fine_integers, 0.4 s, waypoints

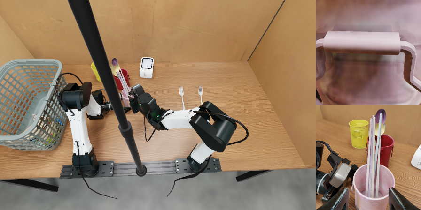R 318 50 187, 81 51 -28, 54 -84 3, 40. L 386 100 30, 32 -94 -16, -94 -33 4, 94. Camera -181 -49 852, 55 -3 -84, -4 -100 1
31781,5020,18681,-21862,-6681,-16571,4009,38578,10000,2963,15932,-10981,13221,9391

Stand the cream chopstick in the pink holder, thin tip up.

31974,4425,19420,-21911,-6184,-16801,4008,37285,14515,5931,15821,-11089,13547,9420
